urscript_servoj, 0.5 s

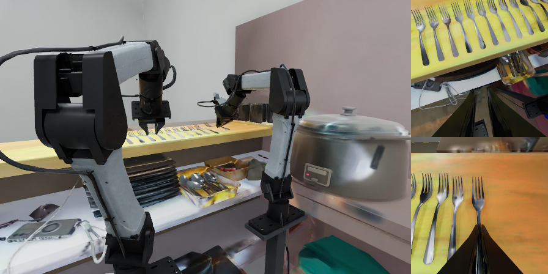R joints -12 83 83 -48 -9 -10, 388 -283 260, 68 3 -73, 3 -100 -1, 7. L joints -40 66 83 -72 -14 -19, 230 90 292, 58 -17 -79, -28 -96 0, 24. Camera -401 311 400, 82 -54 -20, -55 -83 0
servoj([-0.2014, 1.4439, 1.4456, -0.8443, -0.1641, -0.1710]) # right
rq_move(238) # right
servoj([-0.6969, 1.1567, 1.4454, -1.2515, -0.2465, -0.3383]) # left
rq_move(193) # left

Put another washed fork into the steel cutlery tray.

servoj([-0.2134, 1.4272, 1.5783, -0.9754, -0.1736, -0.1809]) # right
rq_move(255) # right
servoj([-0.6968, 1.1567, 1.4454, -1.2497, -0.2470, -0.3383]) # left
rq_move(191) # left
